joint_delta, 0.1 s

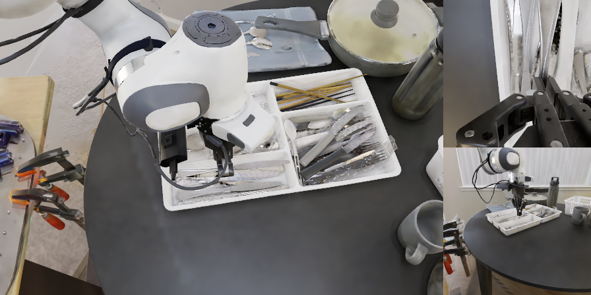R joints 10 28 -3 -130 -9 159 14, 529 58 94, 2 -8 -100, -5 100 -8, 10. Camera 517 -243 766, 1 45 -89, 100 -6 -2

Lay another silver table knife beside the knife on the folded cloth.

R453391558463565426430491
